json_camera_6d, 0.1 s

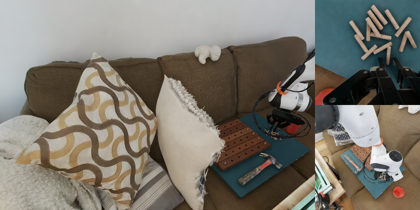R 719 147 1225, -5 80 60, -86 -35 38, 18. Camera 880, 5 -80 -60
{"arm": {"position": [0.719, 0.147, 1.225], "rotation": [-0.511, 0.498, -0.700, -0.858, -0.346, 0.380], "gripper": 0.018}}

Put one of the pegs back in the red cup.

{"arm": {"position": [0.719, 0.145, 1.225], "rotation": [-0.510, 0.499, -0.700, -0.858, -0.346, 0.379], "gripper": 0.016}}
